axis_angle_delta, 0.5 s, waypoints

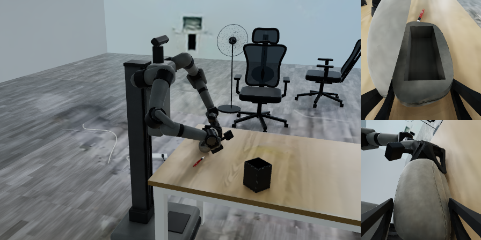R 355 -43 79, -28 95 -17, 48 -1 -88, 77. L 320 66 21, -3 -92 -39, -100 4 -1, 74. Base. Camera 701 -1772 830, -28 90 -34, 96 29 0

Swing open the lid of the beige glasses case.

right position: -0.1 0.4 0.0; rotation: 0.97 -0.16 -0.17 0.8; gripper: 9.0
left position: -0.1 -0.2 -0.1; rotation: 0.25 0.97 0.02 0.4; gripper: 6.3
base: 0.0 0.0 0.1
